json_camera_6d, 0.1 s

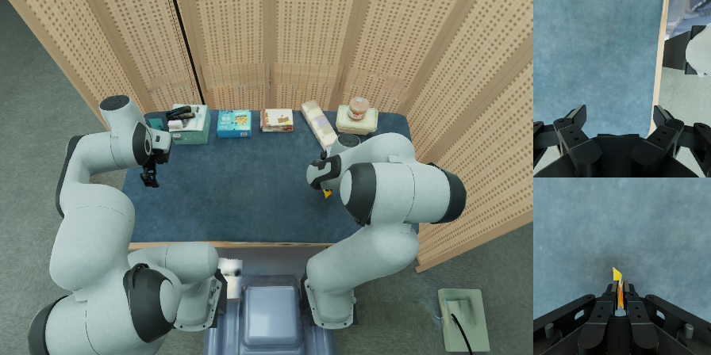R 263 43 1191, 0 50 86, 99 -9 5, 7. L -368 -13 961, -1 52 86, 3 86 -52, 85. Camera 1138, 0 -50 -87
{"right": {"position": [0.263, 0.043, 1.191], "rotation": [-0.101, -0.860, 0.500, 0.995, -0.087, 0.050], "gripper": 0.007}, "left": {"position": [-0.368, -0.013, 0.961], "rotation": [1.000, -0.020, 0.023, 0.029, 0.856, -0.516], "gripper": 0.085}}

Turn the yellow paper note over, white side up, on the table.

{"right": {"position": [0.262, 0.042, 1.189], "rotation": [-0.100, -0.861, 0.498, 0.995, -0.085, 0.053], "gripper": 0.000}, "left": {"position": [-0.368, -0.013, 0.961], "rotation": [1.000, -0.022, 0.023, 0.030, 0.857, -0.515], "gripper": 0.085}}
